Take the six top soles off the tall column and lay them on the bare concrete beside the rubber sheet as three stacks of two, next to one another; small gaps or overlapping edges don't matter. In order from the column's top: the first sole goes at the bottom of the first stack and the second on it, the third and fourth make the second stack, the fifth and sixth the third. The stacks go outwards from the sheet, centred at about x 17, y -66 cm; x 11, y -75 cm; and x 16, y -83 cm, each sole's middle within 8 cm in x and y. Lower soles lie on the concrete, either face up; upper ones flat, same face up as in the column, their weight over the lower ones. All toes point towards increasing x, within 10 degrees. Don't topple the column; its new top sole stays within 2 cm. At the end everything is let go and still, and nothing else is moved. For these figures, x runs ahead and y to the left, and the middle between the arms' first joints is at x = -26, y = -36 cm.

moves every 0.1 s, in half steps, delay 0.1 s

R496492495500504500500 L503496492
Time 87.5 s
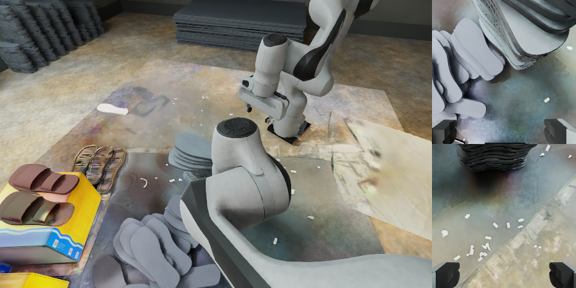C547 R544626406499600499431500572078e629541486 L511628313500600497593501537078e555541208

R494482491500508500500 L505492486
R485462479500518500500 L505486466
R479450470501526498500 L502482452
R468434452501532498500 L493482431
R462424440501536498500 L485482418
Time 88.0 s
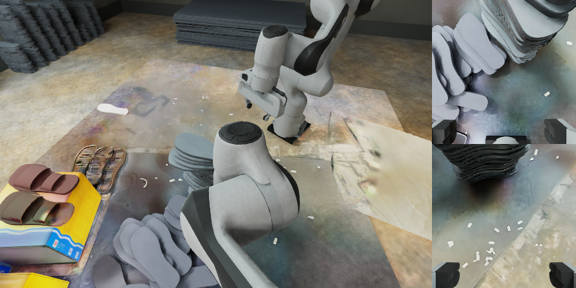C547 R541617401498600499443500582078e627540482 L511625305500600497593501537078e558546200

R449418427501540498500 L473486407
R444416420502544497500 L466490407
R438424411502548497500 L463494412
R438428408502548497500 L462496419
R436438404501546498500 L467498432
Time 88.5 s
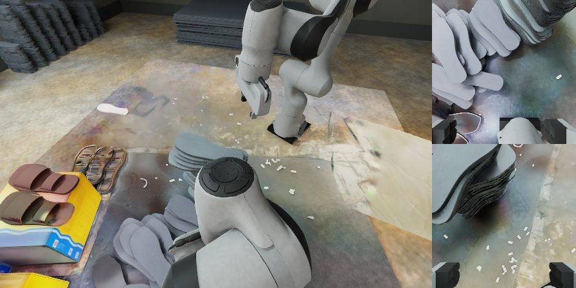C547 R527597381499600500481500598078e613535466 L504622283500600497593501537078e570561185

R432444402501546498500 L472500446
R434458406501542498500 L483502466
R438470408501538498500 L488500476
R448482428503534500500 L495500489
R458488438503528500500 L498500496
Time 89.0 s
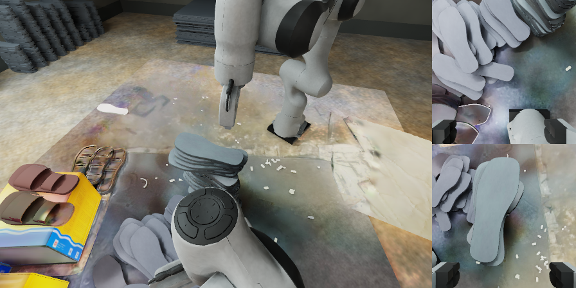C547 R511586358500600499521501598078e592537448 L499621272500600497593501537078e576568183

R475494460501518498500
R483496473500512500500
R491498491500506500500 Le490502493
R496498495 Le490502493
hold
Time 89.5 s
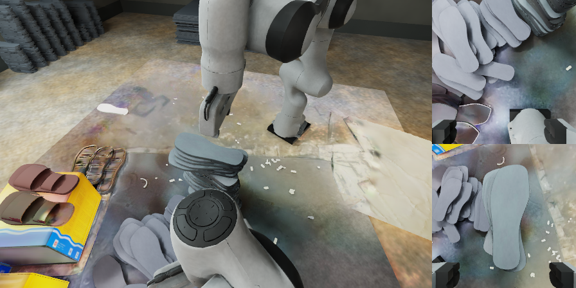C547 R506585350500600500534500594078e583541441 L499621272500600497593501537078e576568182

hold
hold
hold
R497514500500500497500
R498528503499500494500
R495560506497500488500
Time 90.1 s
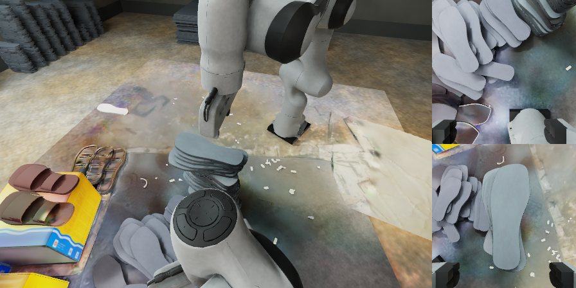C547 R506586350502600500534500594078e582541441 L499621272500600497593501537078e575568182

R494582508495498487500
R495588506493498485500
R498578503493500485500
R500548500494500488500
R497530500496500492500
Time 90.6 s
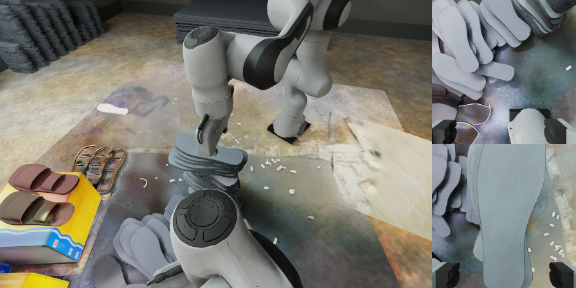C547 R505605351515599496533499594078e580542440 L499621272500600497593501537078e575568182

R500510500
hold
hold
hold
R500512500
R499522502
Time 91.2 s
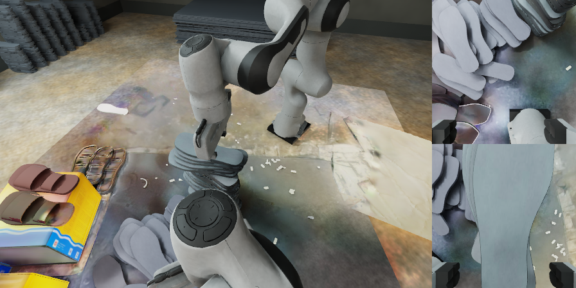C547 R505608351517598495533499594078e578543440 L499621272500600497593501537078e575568182

R499536502
R497540500
R498536499
R500530500
R500516500
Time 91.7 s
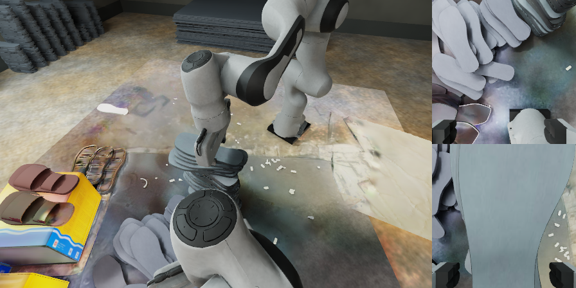C547 R505616352517598495533499594078e578543440 L499621272500600497593501537078e575568182

R500512500
R498506499499500502467
R498504499499500502467
R500502500500500500482
R500502500500500500484
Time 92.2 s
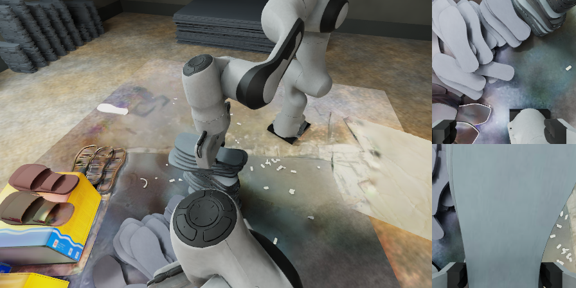C547 R504618351516598494533500594062e578543440 L499621272500600497593501537078e575568182

R500500500500500500484
R500500500500500500484
R500496500
R500490500
R500474500
R502460501
R502456501
R502464501
